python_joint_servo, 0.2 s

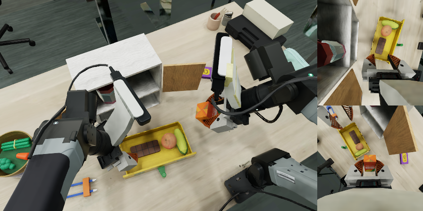R joints -6 54 47 -61 -28 -51, 213 -183 145, 36 44 -82, 77 -64 0, 49. L joints -23 88 61 -53 21 62, 250 71 92, 1 -39 -92, -100 -5 1, 59. Camera 66 58 659, 41 -21 -89, -46 -89 0
right.servo_j([-0.105, 0.949, 0.815, -1.069, -0.490, -0.885])
right.gripper.move(0.049)
left.servo_j([-0.399, 1.539, 1.068, -0.929, 0.369, 1.088])
left.gripper.move(0.059)

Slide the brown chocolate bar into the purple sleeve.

right.gripper.move(0.043)
left.servo_j([-0.398, 1.616, 1.066, -0.907, 0.461, 1.350])
left.gripper.move(0.058)
